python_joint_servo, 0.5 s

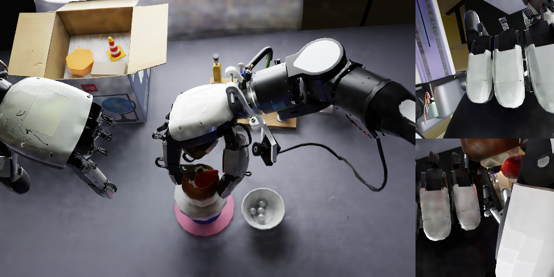R joints -18 -91 95 -100 52 45, 386 53 107, -82 26 -51, -30 -95 1, 52, tips 39 109 70, 43 33 76, 22 73 5, 37 71 -9, 48 71 -25. L joints -3 -52 84 116 -92 -31, 347 214 204, -71 6 -71, -7 -100 -1, 88, tips 39 -131 73, 40 -16 78, 22 -72 11, 34 -72 -3, 47 -70 -18. Camera 136 -7 712, 47 7 -88, 1 -100 -8
right.servo_j([-0.312, -1.587, 1.664, -1.749, 0.906, 0.784])
right.gripper.move(0.052)
right.move_thumb(0.039, 0.109, 0.070)
right.move_index(0.043, 0.033, 0.076)
right.move_middle(0.022, 0.073, 0.005)
right.move_ring(0.037, 0.071, -0.009)
right.move_little(0.048, 0.071, -0.025)
left.servo_j([-0.048, -0.907, 1.472, 2.027, -1.599, -0.538])
left.gripper.move(0.088)
left.move_thumb(0.039, -0.131, 0.073)
left.move_index(0.040, -0.016, 0.078)
left.move_middle(0.022, -0.072, 0.011)
left.move_ring(0.034, -0.072, -0.003)
left.move_little(0.047, -0.070, -0.018)

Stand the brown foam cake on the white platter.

right.servo_j([-0.321, -1.616, 1.697, -1.741, 0.923, 0.775])
right.gripper.move(0.039)
left.gripper.move(0.093)
left.move_index(0.040, -0.017, 0.078)
